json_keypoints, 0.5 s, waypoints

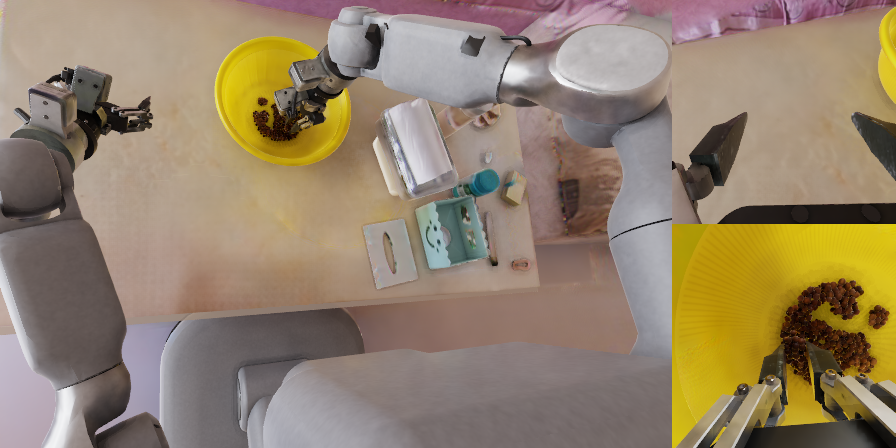R 522 0 54, -7 15 -99, 91 42 0, 21. L 532 321 133, 77 -25 -59, -31 -95 1, 88. Camera 151 200 850, 17 -34 -92, -7 -94 33
{"right": {"points": [529.9, -18.0, 172.5, 503.1, -8.8, 54.1, 540.1, 8.2, 54.0]}, "left": {"points": [440.2, 350.9, 203.9, 515.4, 269.3, 133.1, 548.6, 372.3, 132.4]}}

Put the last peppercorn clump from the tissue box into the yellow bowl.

{"right": {"points": [527.9, -15.0, 166.5, 492.4, -8.7, 48.2, 546.9, 16.7, 48.5]}}
